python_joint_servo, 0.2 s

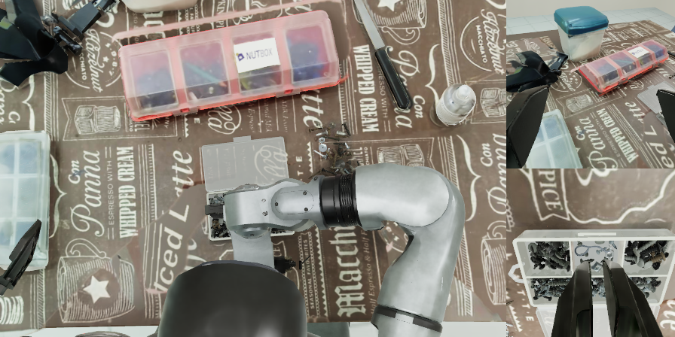R joints -102 -32 92 -19 -9 -2 72, 179 7 36, -2 -1 -100, -13 99 -1, 8. L joints 8 45 98 -45 -35 85 -83, 153 282 228, 90 -36 -26, -36 -93 4, 82. Camera 112 -1 923, 16 1 -99, 8 -100 0
right.servo_j([-1.777, -0.556, 1.614, -0.324, -0.156, -0.031, 1.254])
right.gripper.move(0.008)
left.servo_j([0.134, 0.783, 1.708, -0.779, -0.618, 1.484, -1.454])
left.gripper.move(0.082)

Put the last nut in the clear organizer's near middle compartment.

right.servo_j([-1.784, -0.539, 1.652, -0.304, -0.168, -0.021, 1.214])
right.gripper.move(0.000)
